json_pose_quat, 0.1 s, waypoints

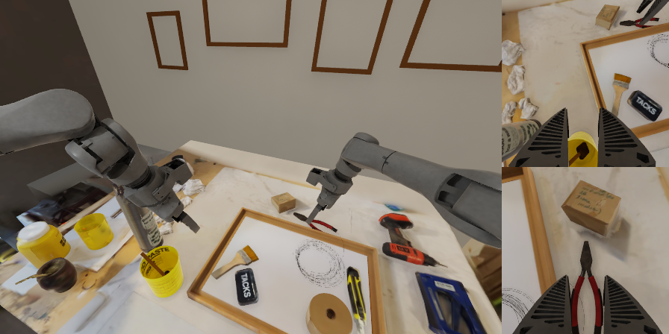R 645 -233 43, 16 20 -97, 77 -63 0, 61. L 475 209 192, 31 -19 -93, -60 -80 -4, 55. Base. Camera 54 26 661, 84 -1 -54, -1 -100 0
{"right": {"position": [0.645, -0.233, 0.043], "rotation": [0.057, -0.896, -0.425, -0.116], "gripper": 0.061}, "left": {"position": [0.475, 0.209, 0.192], "rotation": [0.042, 0.932, -0.312, 0.182], "gripper": 0.055}, "base": [0.000, 0.000, 0.000]}

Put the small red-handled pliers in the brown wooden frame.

{"right": {"position": [0.647, -0.231, 0.023], "rotation": [0.056, -0.896, -0.425, -0.116], "gripper": 0.062}, "left": {"position": [0.475, 0.209, 0.191], "rotation": [0.043, 0.930, -0.315, 0.187], "gripper": 0.056}}
